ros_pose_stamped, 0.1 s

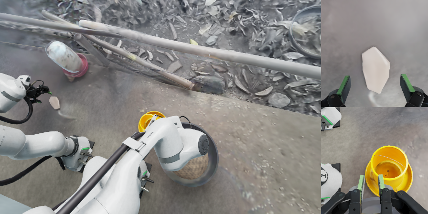R 244 -278 222, -2 71 -71, 98 -13 -16, 30. L 236 584 69, 1 0 -100, 87 -50 1, 91. Camera 212 -471 1031, 20 23 -95, 32 -93 -16
right_pose: {position: {x: 0.2436, y: -0.2780, z: 0.2220}, orientation: {x: -0.715, y: -0.586, z: -0.235, w: 0.301}}
right_gripper: {position: 0.0297}
left_pose: {position: {x: 0.2361, y: 0.5837, z: 0.0694}, orientation: {x: 0.865, y: 0.502, z: 0.004, w: 0.001}}
left_gripper: {position: 0.0908}

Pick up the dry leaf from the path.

right_pose: {position: {x: 0.2437, y: -0.2777, z: 0.2221}, orientation: {x: -0.714, y: -0.586, z: -0.235, w: 0.301}}
right_gripper: {position: 0.0302}
left_pose: {position: {x: 0.2366, y: 0.5806, z: 0.0367}, orientation: {x: 0.867, y: 0.498, z: -0.001, w: 0.000}}
